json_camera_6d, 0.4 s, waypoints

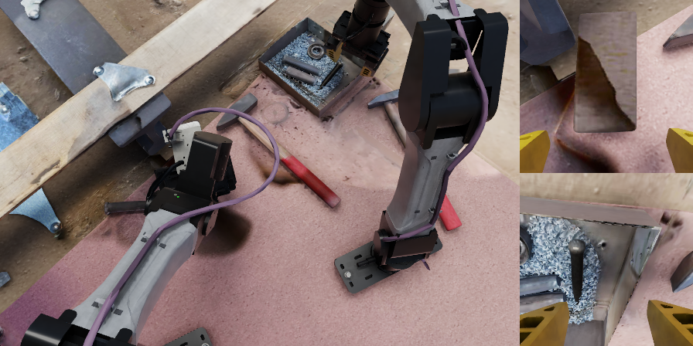R 181 -220 818, -3 37 93, 85 50 -17, 54. L -121 -7 768, -17 -29 94, 96 -25 10, 79. Camera 801, 0 -27 -96
{"right": {"position": [0.181, -0.220, 0.818], "rotation": [0.522, -0.784, 0.334, 0.852, 0.495, -0.169], "gripper": 0.054}, "left": {"position": [-0.121, -0.007, 0.768], "rotation": [-0.209, -0.923, -0.324, 0.962, -0.253, 0.101], "gripper": 0.079}}

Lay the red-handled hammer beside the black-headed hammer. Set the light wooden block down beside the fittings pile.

{"right": {"position": [0.235, -0.165, 0.771], "rotation": [0.044, -0.977, 0.210, 0.998, 0.050, 0.023], "gripper": 0.054}, "left": {"position": [-0.120, -0.007, 0.775], "rotation": [-0.203, -0.926, -0.318, 0.966, -0.242, 0.087], "gripper": 0.080}}
